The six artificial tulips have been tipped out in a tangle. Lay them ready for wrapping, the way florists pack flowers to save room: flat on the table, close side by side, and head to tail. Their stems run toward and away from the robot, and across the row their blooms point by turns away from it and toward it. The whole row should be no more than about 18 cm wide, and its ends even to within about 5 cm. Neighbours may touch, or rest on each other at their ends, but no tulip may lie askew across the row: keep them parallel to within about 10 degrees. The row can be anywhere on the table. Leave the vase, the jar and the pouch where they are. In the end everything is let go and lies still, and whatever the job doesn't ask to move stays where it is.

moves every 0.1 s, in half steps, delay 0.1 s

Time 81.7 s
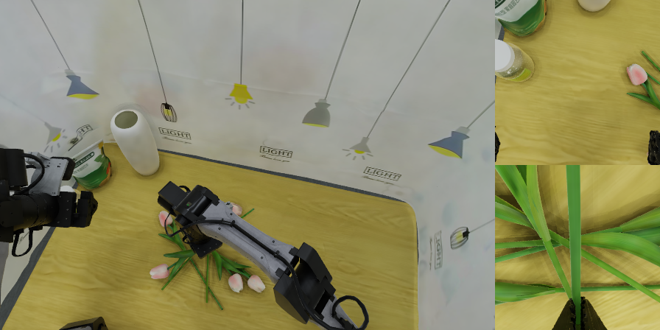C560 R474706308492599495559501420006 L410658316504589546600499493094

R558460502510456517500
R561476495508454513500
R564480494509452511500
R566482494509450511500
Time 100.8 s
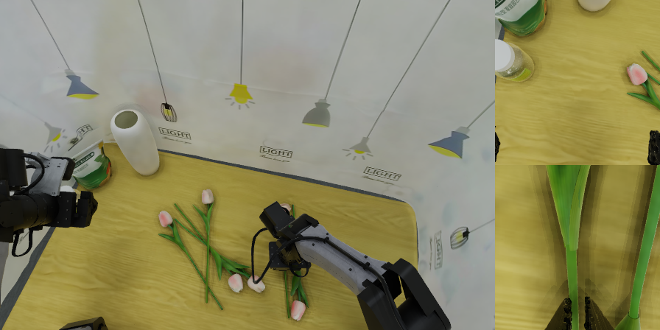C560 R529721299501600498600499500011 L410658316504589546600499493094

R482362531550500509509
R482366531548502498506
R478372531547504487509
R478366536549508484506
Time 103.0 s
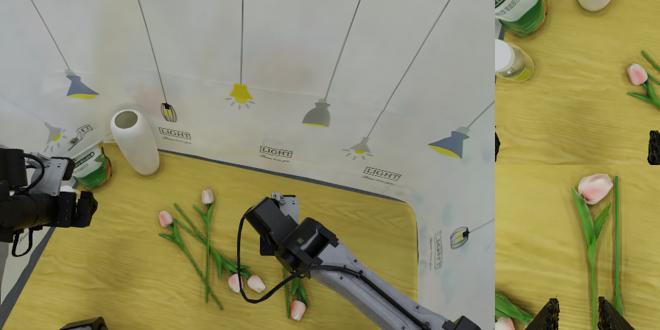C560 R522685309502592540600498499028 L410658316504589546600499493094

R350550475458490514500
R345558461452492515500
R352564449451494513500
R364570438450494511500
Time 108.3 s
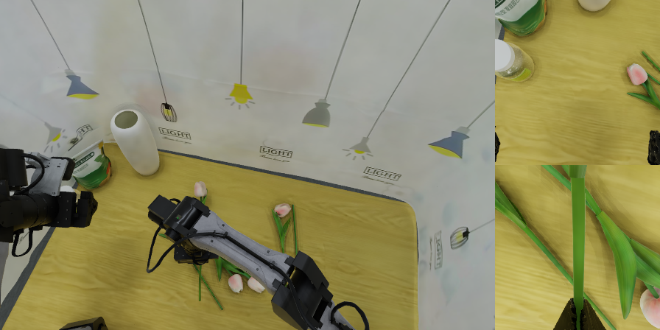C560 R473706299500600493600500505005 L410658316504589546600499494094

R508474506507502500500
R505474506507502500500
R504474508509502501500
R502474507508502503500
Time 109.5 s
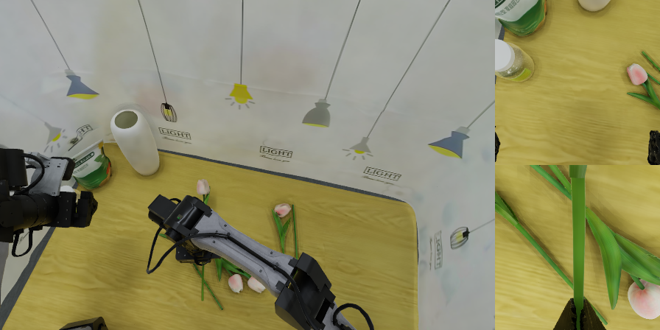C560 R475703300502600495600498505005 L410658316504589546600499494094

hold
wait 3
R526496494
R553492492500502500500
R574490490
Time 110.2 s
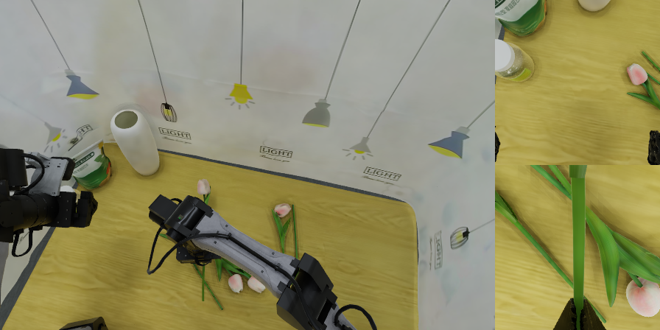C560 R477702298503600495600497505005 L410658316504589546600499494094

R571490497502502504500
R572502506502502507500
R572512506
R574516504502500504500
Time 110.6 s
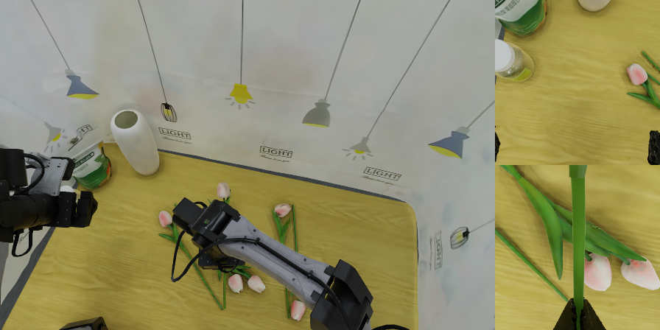C560 R491698294503600495600497502005 L410658316504589546600499494094

R569514503502500504500
R570514502
R573516501502500504500
R574520500
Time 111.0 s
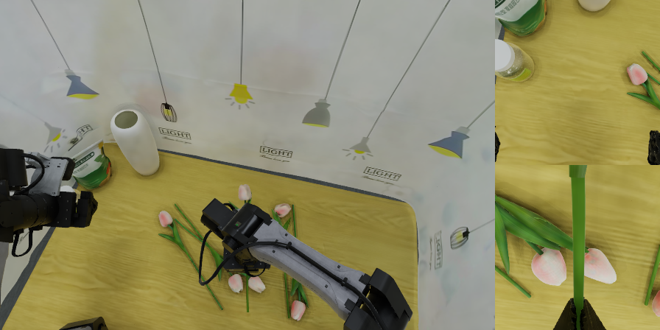C560 R504697293503600495600497501005 L410658316504589546600499494094

R574522500500500503500
R574524500
R576526498500500503500
R577526497
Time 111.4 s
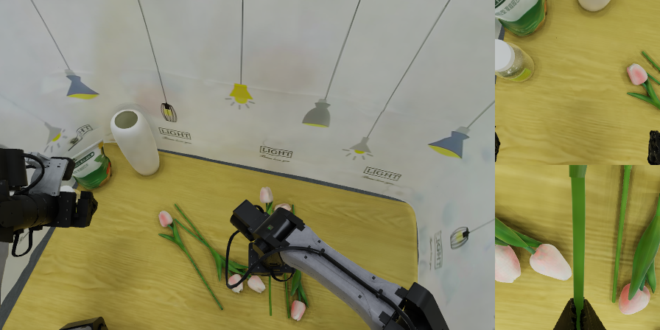C560 R518698291502600495600498498005 L410658316504589546600499494094

R577526497
R577526497500498503500
R577528497
R578528495
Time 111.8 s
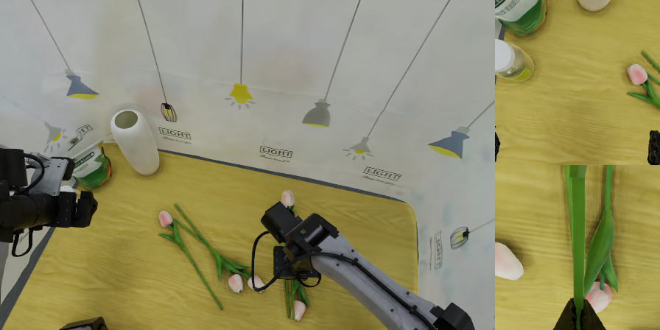C560 R531699289501600495600499496005 L410658316504589546600499494094

R576526494
R571540495499494502500
R566554494498492499500
R541576498498492499500
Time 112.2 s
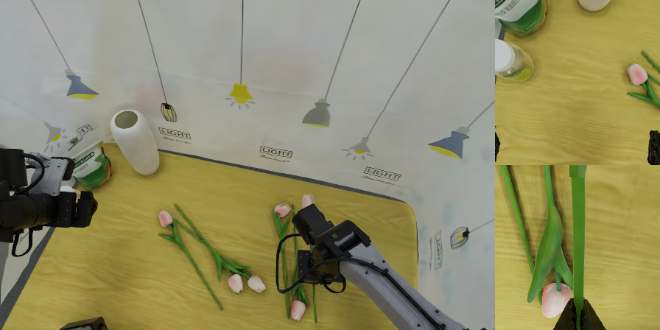C560 R544701287500600495600500494005 L410658316504589546600499494094

R516590505500492500500
R499590512503492502500
R495590516
R485576517
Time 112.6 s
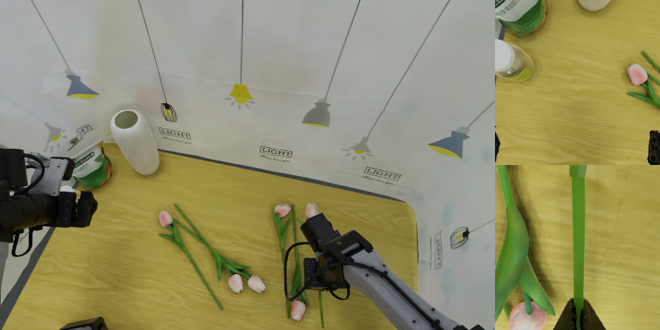C560 R548711285501600494600499496005 L410658316504589546600499494094

R477562515
R476544512
R481534506
R490530500
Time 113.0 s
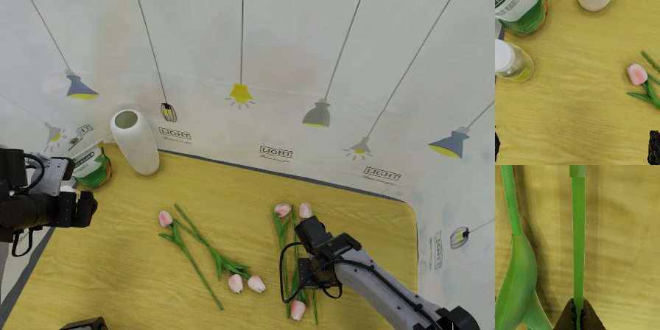C560 R545717287500600497600500499005 L410658316504589546600499494094

R494528498494504498500
R495528496494504498514
R498526496494504498506
R497524498494504498500
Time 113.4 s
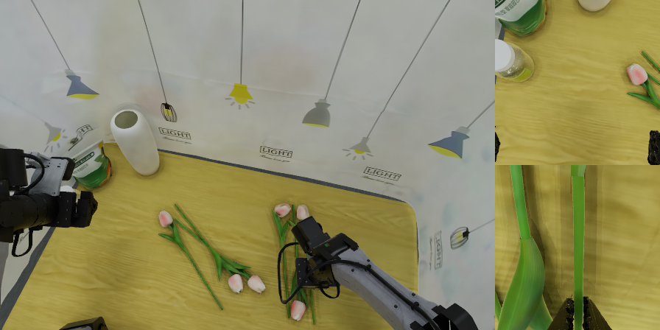C560 R544717288500600497600500499012 L410658316504589546600499494094

R500524497494504498500
R500524497494502498500
R500520497
R500512497
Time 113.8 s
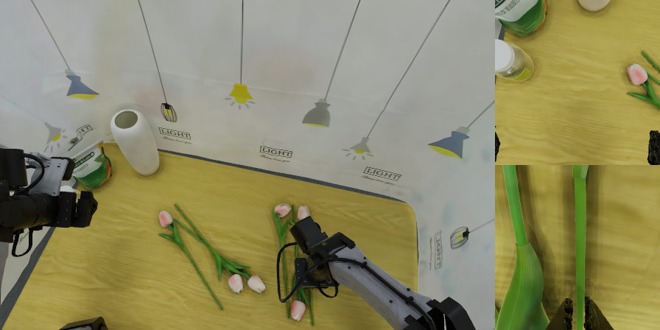C560 R544719288501600496600499498011 L410658316504589546600499494094

R500506497
R502504494
R502490494505500504500
R501478496511500508500
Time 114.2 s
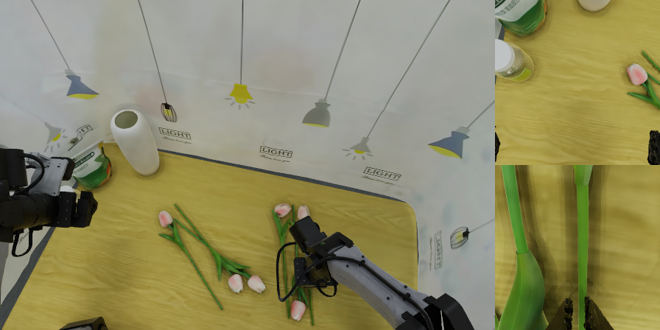C560 R544720288501600496600499497011 L410658316504589546600499494094

R499456502522502514500
R495436511533502519500
R492420514542502521505
R492414514546500519505
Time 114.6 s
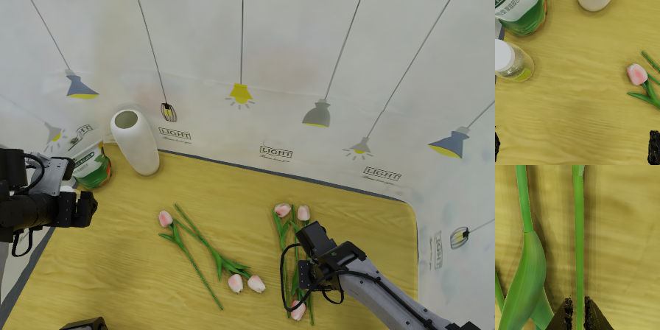C560 R544715287495600506600505497012 L410658316504589546600499494094

R491410513547500510507
R491410513550502499505
R493414512548506488507
R497414518549510481505
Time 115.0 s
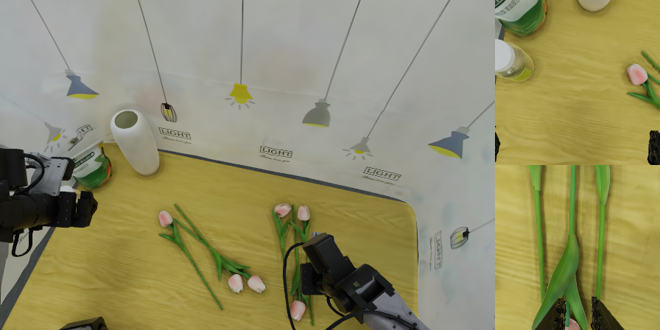C560 R541702288488595530599512502021 L410658316504589546600499494094

R501406526551516478507
R501394533557520480505
R509412531545520486500
R518438526533518492500
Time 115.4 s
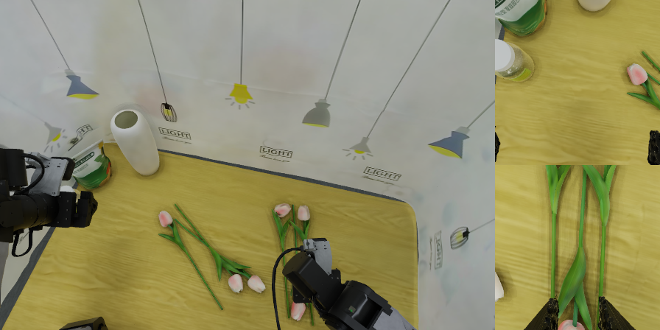C560 R537692288496588548600501505028 L410658316504589546600499494094

R524458522521516495500
R518466516514510498500
R515468513513508499500
R511468513512506501500
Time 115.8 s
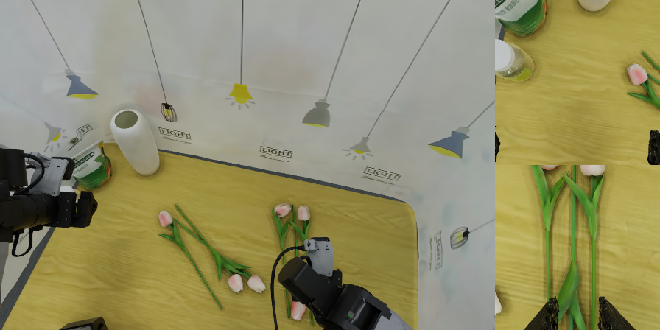C560 R538690290502584554600498500028 L410658316504589546600499494094

R506470509510504503500
R502478507506502502500
R502490504
hold
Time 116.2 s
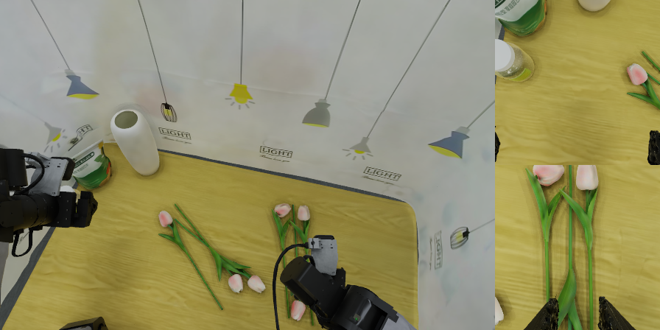C560 R539686291502581558600499498028 L410658316504589546600499494094

hold
hold
hold
hold
hold
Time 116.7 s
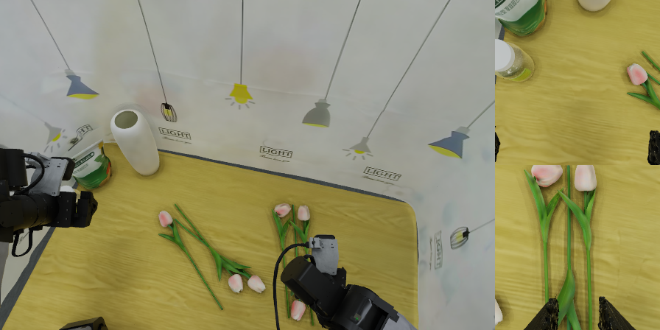C560 R539686292503581558600499497028 L410658316504589546600499494094

R494500501
R484494505498494499500
R469486512494490498500
R449482520491484496500
R432482525488478493500
R416484528483472493500
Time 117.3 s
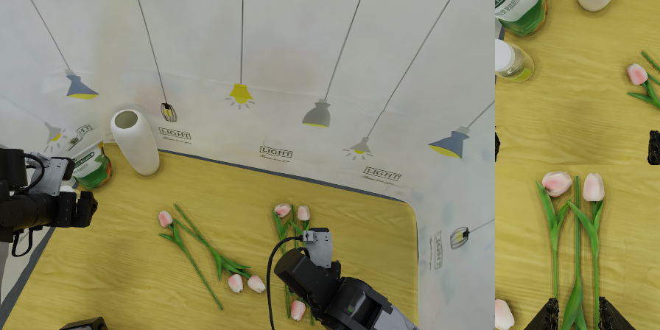C560 R535682295502581558600497499028 L410658316504589546600499494094

R399488530479466492500
R385494532476460492500
R376506534473458493500
R369518533471454492500
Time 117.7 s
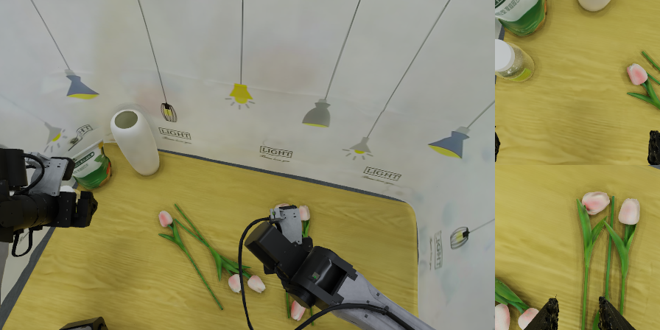C560 R520677303499585553599494512028 L410658316504589546600499494094

R363530531471452492500
R362544530470450493500
R365556525470450493500
R369568521470450493500
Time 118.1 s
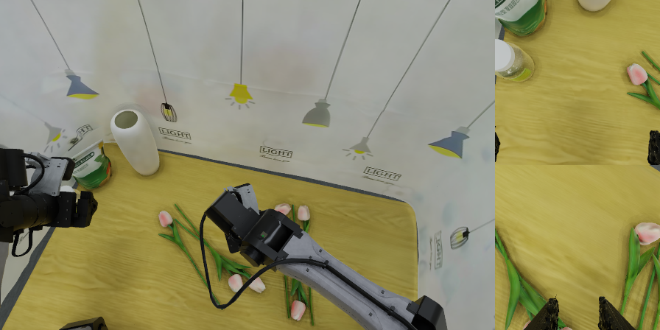C560 R499679314493590544595492531028 L410658316504589546600499494094

R375578513470450493500
R385586505471452496500
R395590495472454497500
R407590489474458498500
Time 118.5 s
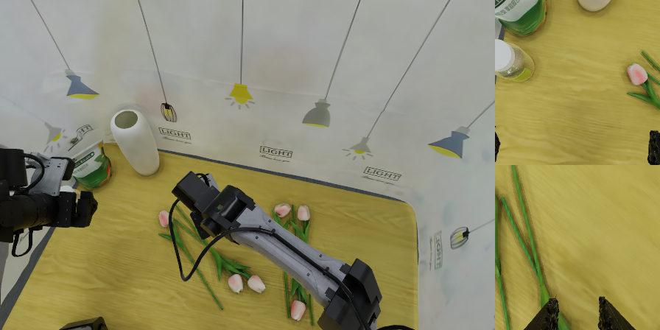C560 R482686321488593535588493547028 L410658316504589546600499494094

R417586484476462500500
R431578479478466499500
R446568476478470499500
R461554472481476499500
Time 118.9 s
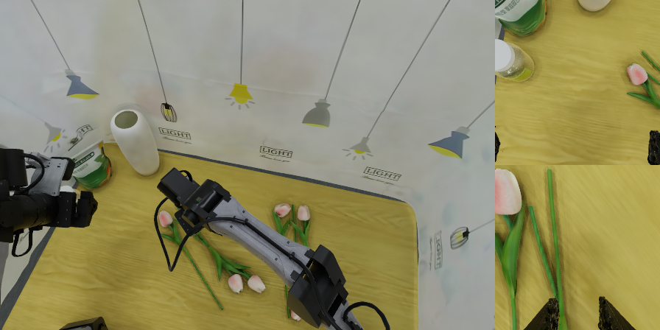C560 R470698324485595526580496560028 L410658316504589546600499494094

R472540470484482501500
R481534469486486499500
R482530470487488501500
R484530471487490501500
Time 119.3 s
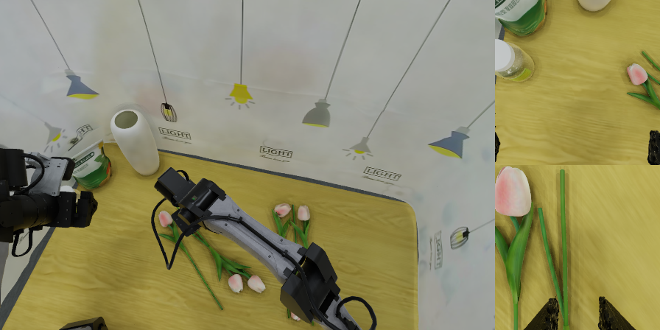C560 R468700324484596524577497564028 L410658316504589546600499494094

R484530471487490501500
R484530471487490501500
R486530475488492499500
R491526481491494499500
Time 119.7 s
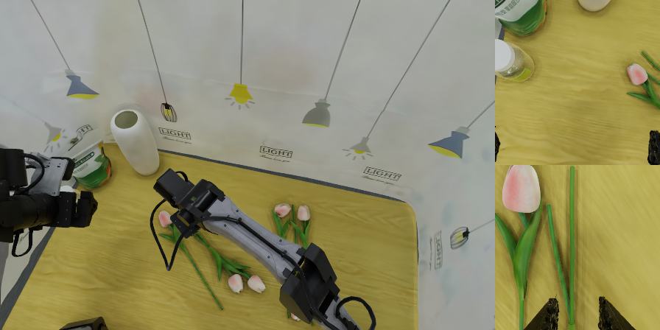C560 R466701323482596521575499566028 L410658316504589546600499494094

R497518490
R501504498
hold
R503500502
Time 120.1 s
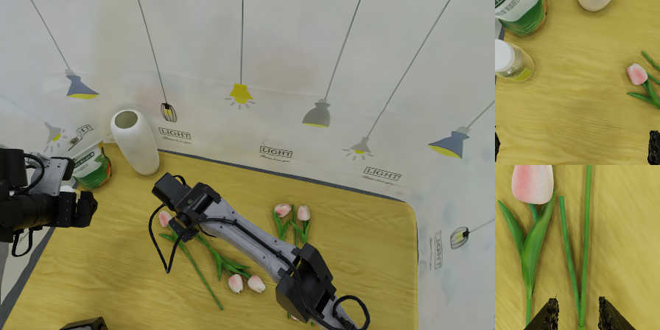C560 R465703321482597517573501568028 L410658316504589546600499494094

R503500502
R503498502
R503500502
R503498502
hold
R502522511500502497495
R497544520498504496495
R494566525498504493494
R490576527496504492494
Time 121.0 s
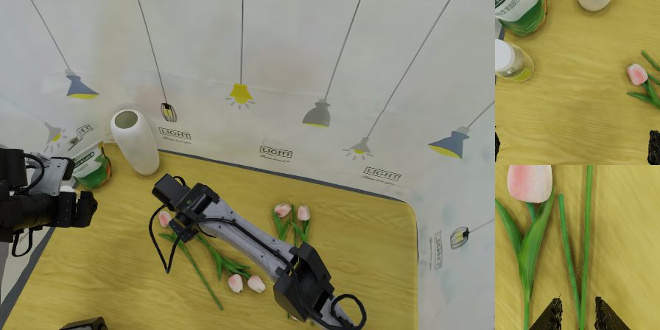C560 R465707321484597516573501568023 L410658316504589546600499494094

R491564526498504496500
R492546524498504499500
R495526521
R493514520
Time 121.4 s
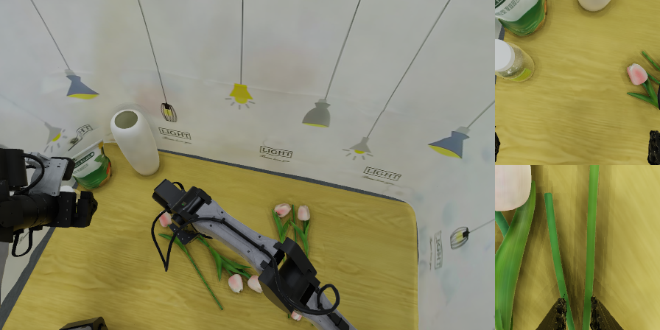C560 R464719322489599512574500568019 L410658316504589546600499494094

R493510517503502502500
R494516518
R495516516
R498518513
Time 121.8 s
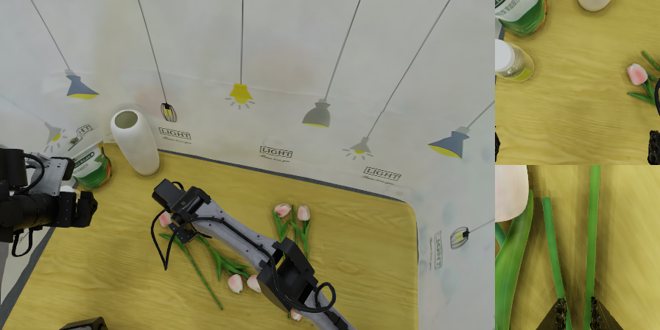C560 R464720323488598513574500568019 L410658316504589546600499494094

R498518513500502500495
R498518513500502500495
R498516513500502500494
R503516510501502498495
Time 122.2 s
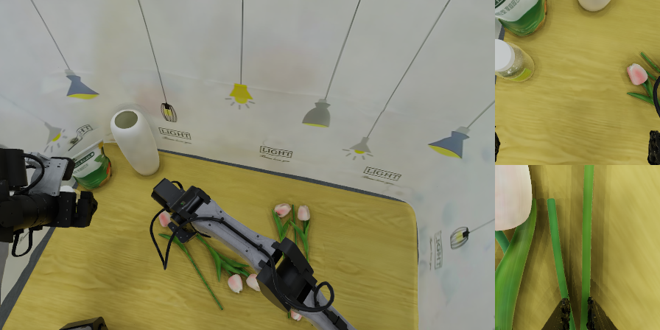C560 R463720324487598513574501568013 L410658316504589546600499494094

R504516508500502497495
R507516508500502497495
R508516506500502497495
R510516503
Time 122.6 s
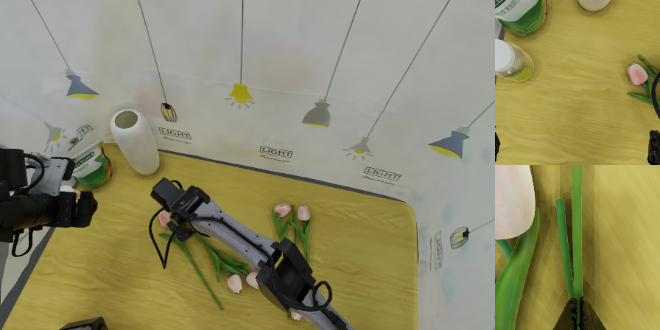C560 R462720324486598513574501568005 L410658316504589546600499494094

R510516503
R509516501
R509504501500502497507
R509492501501502498500
R509462501504502501500
R508432503505502504500
R508398503508502506500
R505362504510502510500
R498366503512500511500
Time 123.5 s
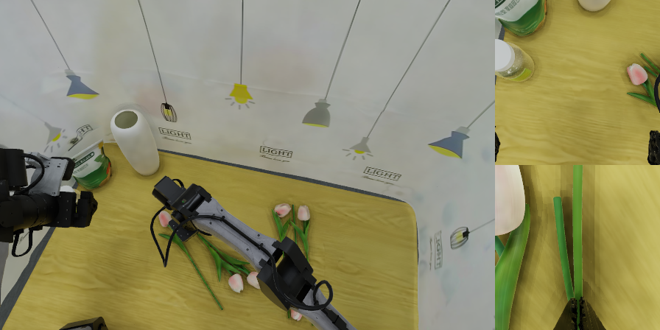C560 R463718325487598513574501567005 L410658316504589546600499494094

R492386497512498511500
R497420488508498506500
R498432486506498505500
R494430491508498506500
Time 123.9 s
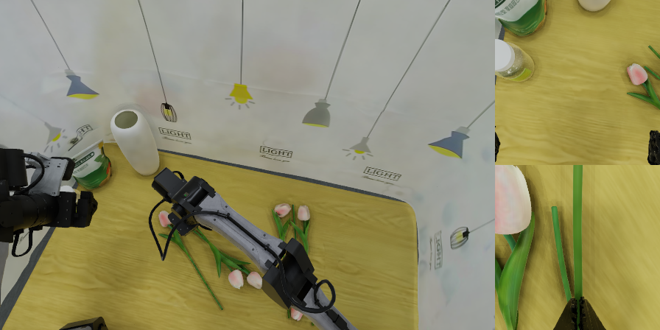C560 R463712326485598515575501566005 L410658316504589546600499494094

R491430491510498507500
R489430495510498510500
R491436499510498510500
R490442497509498509500
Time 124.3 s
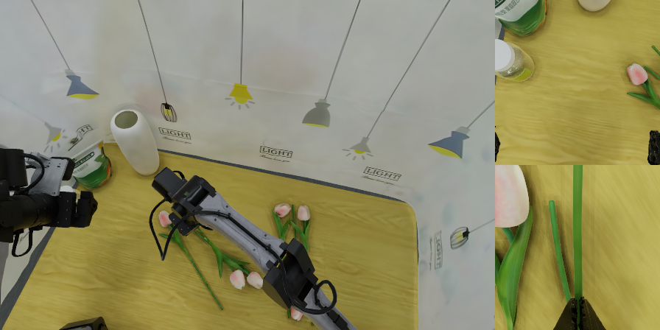C560 R464709326486598515575501566005 L410658316504589546600499494094

R492468497504498505500
R495498496
R498512496
R498514499
